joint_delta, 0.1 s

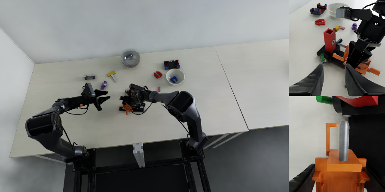R joints 47 114 -63 36 16 24, 305 41 52, 25 46 -85, -15 -85 -50, 63. L joints 9 94 -37 95 -62 -39, 316 158 164, 37 -81 -44, -92 -39 -5, 29. Camera -156 -33 998, 47 -3 -88, -9 -100 -1

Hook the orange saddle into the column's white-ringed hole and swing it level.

R485514489510502479460 L500500500500500500501
